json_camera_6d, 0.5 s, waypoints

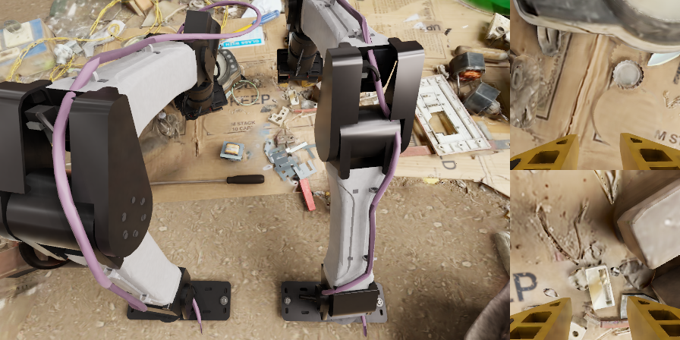R 102 -223 653, 2 19 98, 100 0 -2, 38. L -126 -145 604, -16 6 99, 93 -34 17, 27. Camera 573, -2 -39 -92
{"right": {"position": [0.102, -0.223, 0.653], "rotation": [0.008, -0.981, 0.195, 1.000, 0.004, -0.023], "gripper": 0.038}, "left": {"position": [-0.126, -0.145, 0.604], "rotation": [-0.344, -0.939, 0.001, 0.926, -0.339, 0.168], "gripper": 0.027}}

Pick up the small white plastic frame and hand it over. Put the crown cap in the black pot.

{"right": {"position": [0.102, -0.223, 0.653], "rotation": [0.008, -0.981, 0.194, 1.000, 0.004, -0.023], "gripper": 0.038}, "left": {"position": [-0.116, -0.179, 0.624], "rotation": [-0.322, -0.942, -0.093, 0.937, -0.331, 0.113], "gripper": 0.027}}
